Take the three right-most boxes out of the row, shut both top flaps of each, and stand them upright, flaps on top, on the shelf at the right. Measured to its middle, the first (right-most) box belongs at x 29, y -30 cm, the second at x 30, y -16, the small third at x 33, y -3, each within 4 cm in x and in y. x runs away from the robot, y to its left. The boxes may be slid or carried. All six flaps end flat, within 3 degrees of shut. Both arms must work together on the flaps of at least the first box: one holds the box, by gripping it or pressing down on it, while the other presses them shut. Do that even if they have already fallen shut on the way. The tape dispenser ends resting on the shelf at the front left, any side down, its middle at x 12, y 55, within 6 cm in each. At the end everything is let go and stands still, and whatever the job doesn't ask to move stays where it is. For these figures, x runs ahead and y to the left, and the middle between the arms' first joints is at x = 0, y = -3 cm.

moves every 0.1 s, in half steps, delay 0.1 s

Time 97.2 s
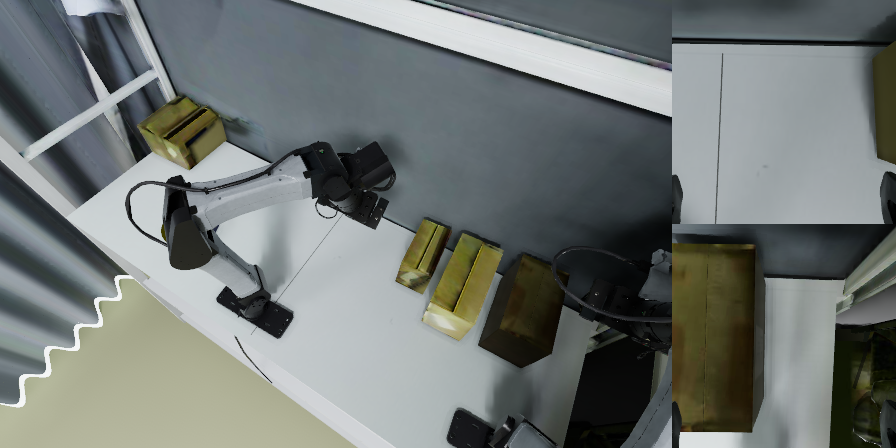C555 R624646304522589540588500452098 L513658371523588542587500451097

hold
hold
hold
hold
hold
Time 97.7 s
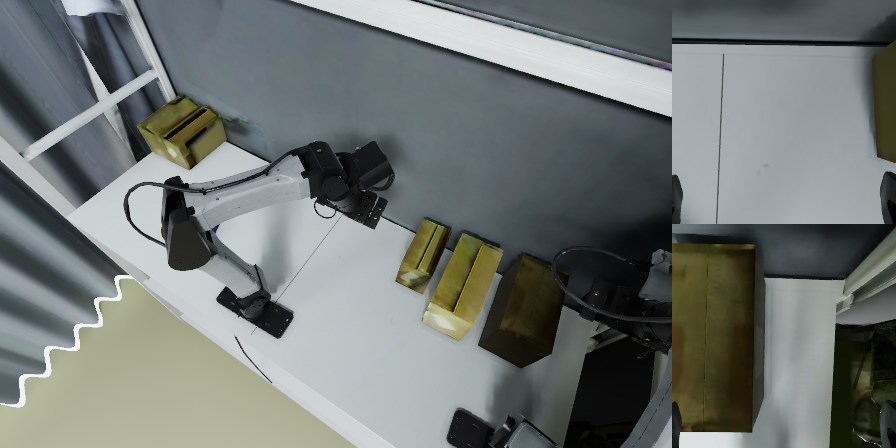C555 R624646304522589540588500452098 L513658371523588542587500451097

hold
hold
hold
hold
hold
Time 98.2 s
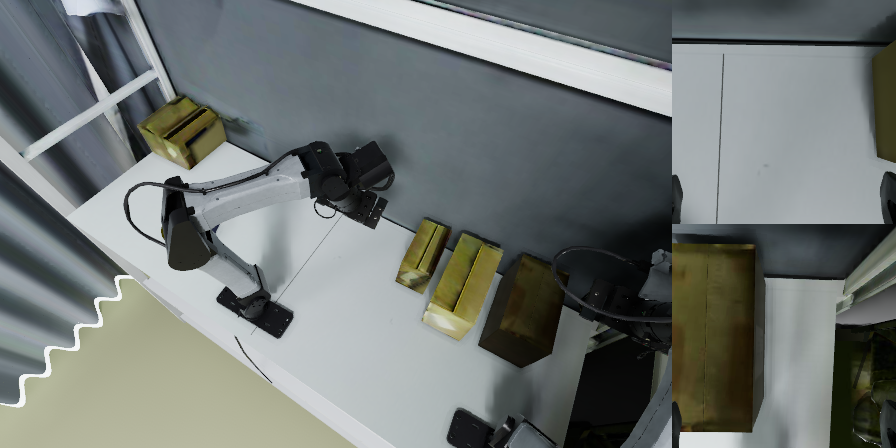C555 R624646304522589540588500452098 L513658371523588542587500451097

hold
hold
hold
hold
hold
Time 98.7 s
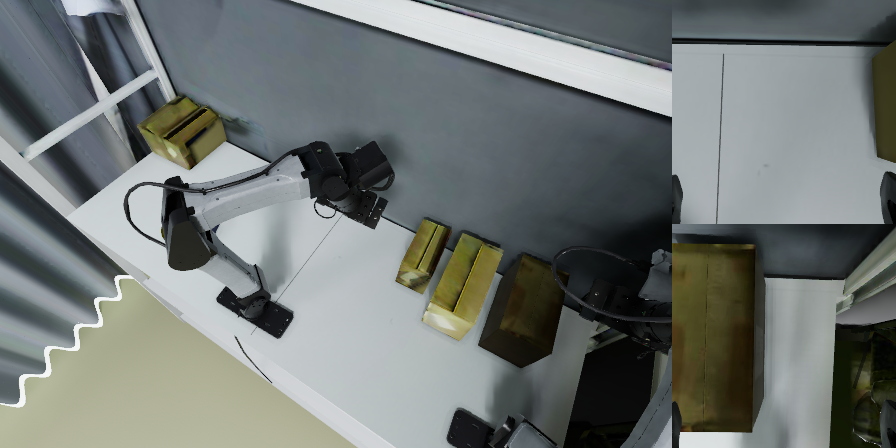C555 R624646304522589540588500452098 L513658371523588542587500451097

done
